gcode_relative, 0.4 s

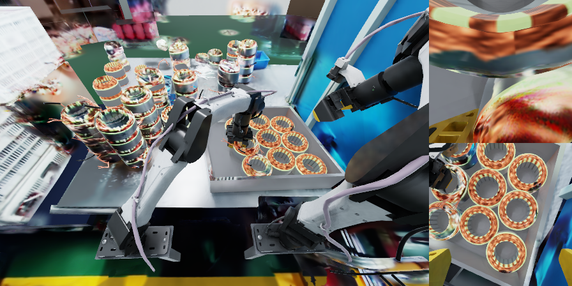R 276 -345 284, 42 21 -88, 42 -91 -1, 94. L 339 -108 47, -2 3 -100, -12 -99 -3, 26. Camera -75 1 567, 64 -2 -77, -2 -100 1

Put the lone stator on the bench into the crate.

T1 G91 G1 X0.0 Y0.0 Z0.0 A0.0 B0.0 C0.0 S94.0
T2 G91 G1 X0.6 Y0.0 Z21.5 A-0.4 B-0.3 C-0.4 S43.5
